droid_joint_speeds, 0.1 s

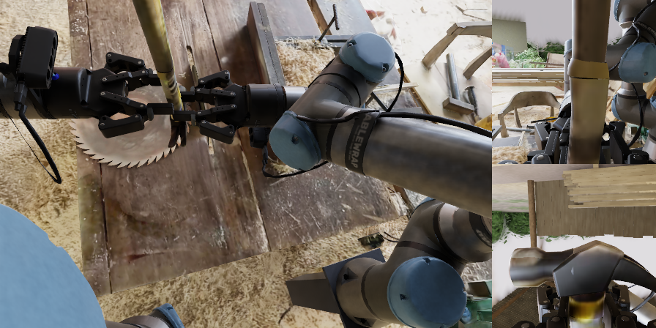R joints -56 -90 -122 -146 227 1, 409 38 290, 20 98 -1, -98 20 0, 33. L joints -71 -101 -103 -153 30 -182, 411 54 325, -21 -98 0, -98 21 -1, 49. Camera 126 71 724, 33 -24 -91, -29 -95 14

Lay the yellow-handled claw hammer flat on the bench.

[0.00, 0.00, 0.00, 0.00, 0.00, 0.00, 1.00, -0.02, 0.00, -0.01, 0.01, -0.02, 0.00, 0.45]
